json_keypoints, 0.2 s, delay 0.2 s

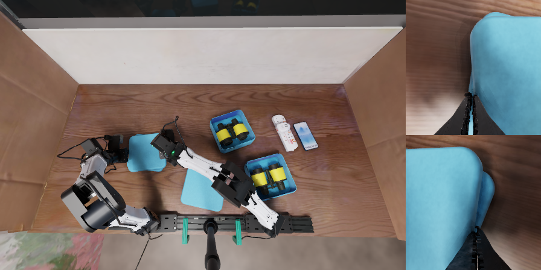R 344 219 39, 40 36 -84, 29 -92 -26, 0. L 321 418 40, 48 -15 -87, 2 -98 18, 0. Camera 65 28 898, 38 1 -93, 0 -100 -1
{"right": {"points": [296.1, 175.7, 140.4, 340.8, 228.1, 41.6, 346.6, 209.7, 36.5]}, "left": {"points": [264.1, 436.1, 144.2, 321.4, 408.6, 41.9, 321.0, 428.3, 38.4]}}

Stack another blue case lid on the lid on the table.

{"right": {"points": [285.2, 195.5, 143.8, 327.4, 257.7, 49.8, 334.0, 240.0, 43.2]}, "left": {"points": [261.4, 427.1, 131.0, 321.3, 386.2, 34.9, 322.0, 405.4, 29.3]}}
